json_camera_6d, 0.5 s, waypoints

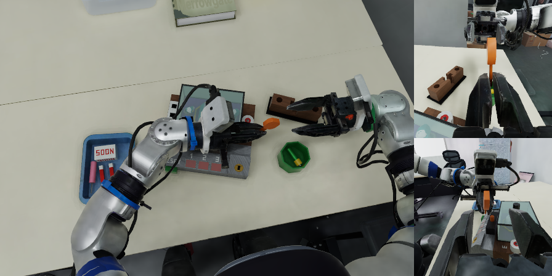R 158 -34 552, -99 11 -7, -13 -89 43, 38. L 97 -12 570, 98 -7 16, 13 89 -44, 3. Camera 686, 0 -35 -94
{"right": {"position": [0.158, -0.034, 0.552], "rotation": [0.013, -0.434, -0.901, -0.132, -0.894, 0.429], "gripper": 0.038}, "left": {"position": [0.097, -0.012, 0.570], "rotation": [0.114, -0.452, -0.885, 0.133, 0.890, -0.437], "gripper": 0.003}}

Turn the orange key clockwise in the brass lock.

{"right": {"position": [0.152, -0.031, 0.551], "rotation": [0.001, -0.431, -0.902, -0.136, -0.894, 0.427], "gripper": 0.038}, "left": {"position": [0.098, -0.012, 0.569], "rotation": [0.112, -0.443, -0.890, 0.130, 0.894, -0.428], "gripper": 0.000}}
